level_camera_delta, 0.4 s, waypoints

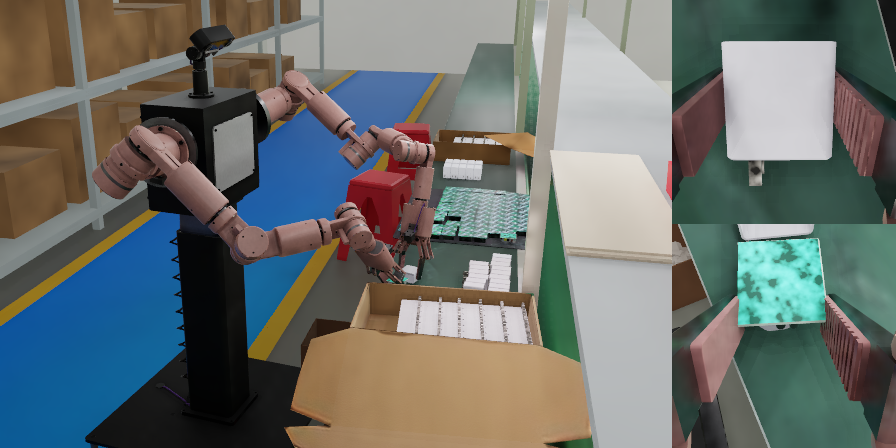R 151 812 1772, 38 77 51, 79 1 -61, 41. L 202 818 1848, -14 96 -23, -85 1 53, 48. Camera 839, 0 34 94, 100 0 0

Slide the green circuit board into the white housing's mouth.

R501502502500501500490 L496501493500500499489
